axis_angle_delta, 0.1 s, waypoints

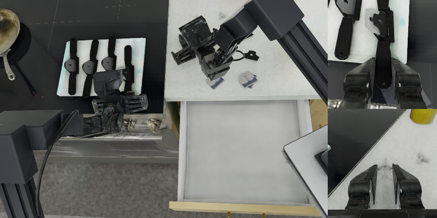R 540 -176 33, 93 1 -37, 3 -100 4, 23. L 447 63 27, 67 -28 -69, -38 -93 0, 24. Camera 2 3 850, 39 -2 -92, -42 -90 -16

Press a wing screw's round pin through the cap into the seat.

right position: -0.1 4.5 3.0; rotation: -0.27 0.77 0.57 19.0; gripper: 1.9
left position: 0.0 0.0 0.0; rotation: -0.60 0.77 0.19 0.1; gripper: 1.2
